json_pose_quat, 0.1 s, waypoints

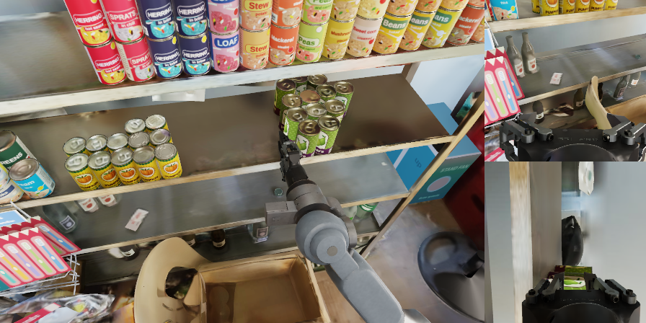R 618 -111 58, 99 -2 -15, 15 1 99, 30. L 296 445 -41, 73 -32 -60, -39 -92 2, 103. Camera 117 83 643, 60 -11 -79, -19 -98 0
{"right": {"position": [0.618, -0.111, 0.058], "rotation": [0.468, 0.540, 0.534, 0.453], "gripper": 0.030}, "left": {"position": [0.296, 0.445, -0.041], "rotation": [0.099, 0.877, -0.173, 0.438], "gripper": 0.103}}

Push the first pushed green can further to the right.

{"right": {"position": [0.545, -0.105, 0.072], "rotation": [0.470, 0.543, 0.526, 0.456], "gripper": 0.087}}
